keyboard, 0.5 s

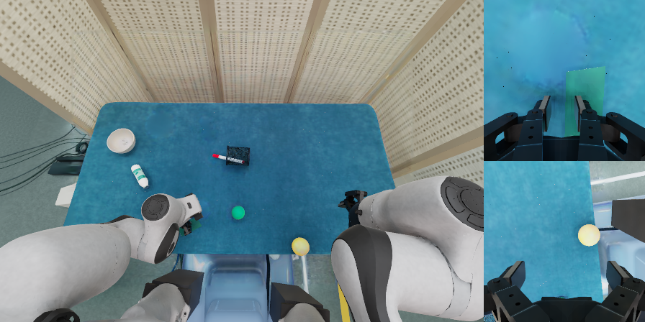R 271 576 45, -2 100 1, -17 0 -99, 85. L -218 865 82, 0 100 0, 46 0 -89, 26. Camera 894, 0 93 36, 100 -1 0

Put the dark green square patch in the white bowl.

L> a2 f3 s8 x1
